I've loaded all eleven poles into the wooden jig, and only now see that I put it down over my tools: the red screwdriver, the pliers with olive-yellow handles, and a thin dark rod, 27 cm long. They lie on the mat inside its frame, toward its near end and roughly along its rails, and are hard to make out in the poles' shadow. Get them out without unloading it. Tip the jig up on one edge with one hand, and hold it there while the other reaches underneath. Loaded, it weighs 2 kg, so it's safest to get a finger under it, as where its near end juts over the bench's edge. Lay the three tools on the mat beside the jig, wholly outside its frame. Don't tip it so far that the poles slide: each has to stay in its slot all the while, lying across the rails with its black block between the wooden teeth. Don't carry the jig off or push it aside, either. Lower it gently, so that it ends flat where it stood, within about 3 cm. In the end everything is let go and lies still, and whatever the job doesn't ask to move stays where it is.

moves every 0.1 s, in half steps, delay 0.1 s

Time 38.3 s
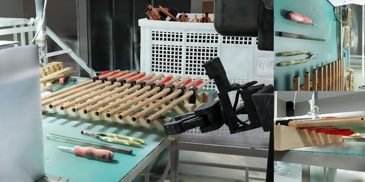C514 R579597604401500512500600500070e653516613 L522583489417537542546501589062e578492457

hold
hold
hold
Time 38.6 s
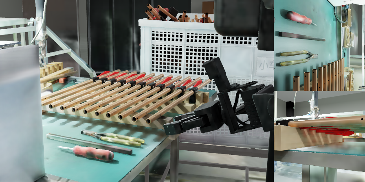C514 R579597604401500512500600500070e653516613 L522583489417537542546501589062e578492457

done
